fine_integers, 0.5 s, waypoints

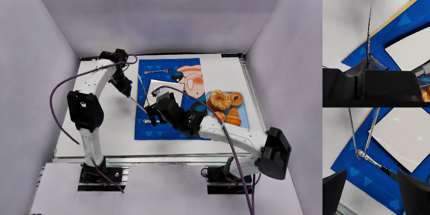R 251 22 194, 68 46 -57, 55 -84 -1, 85. L 388 195 131, 5 5 -100, 70 -71 0, 4. Camera -110 -1 898, 48 2 -88, 0 -100 -2
25144,2188,19375,-24556,-7252,-12829,8460,38753,19524,13122,-28857,-11783,-1024,432

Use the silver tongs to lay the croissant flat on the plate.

31721,9760,14745,-23666,-7785,-13698,8460,38280,18661,13692,-28687,-11697,-952,0
